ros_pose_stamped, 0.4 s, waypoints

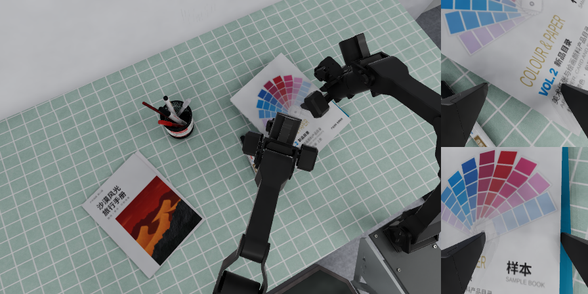R 438 -295 73, 34 32 -89, 24 -94 -24, 86. L 361 -141 58, 23 -44 -87, -73 -67 15, 86. Camera 230 121 908, 24 -13 -96, -49 -87 -1
right_pose: {position: {x: 0.4385, y: -0.2946, z: 0.0732}, orientation: {x: -0.966, y: -0.096, z: -0.189, w: 0.145}}
right_gripper: {position: 0.0860}
left_pose: {position: {x: 0.3613, y: -0.1412, z: 0.0578}, orientation: {x: 0.892, y: -0.372, z: 0.196, w: 0.165}}
left_gripper: {position: 0.0860}

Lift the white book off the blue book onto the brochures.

right_pose: {position: {x: 0.4228, y: -0.2638, z: 0.0748}, orientation: {x: -0.962, y: -0.102, z: -0.190, w: 0.167}}
left_pose: {position: {x: 0.3472, y: -0.1308, z: 0.0676}, orientation: {x: 0.884, y: -0.385, z: 0.199, w: 0.177}}
left_gripper: {position: 0.0858}
